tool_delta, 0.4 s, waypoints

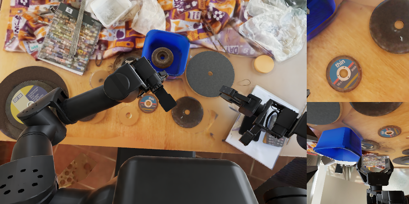R 262 669 153, -76 30 57, -29 -95 11, 40. L -5 749 194, 5 100 7, -80 8 -59, 106. Camera 849, 0 99 17, 100 0 0

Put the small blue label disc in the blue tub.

R500500500500500500499 L532551576490502504501
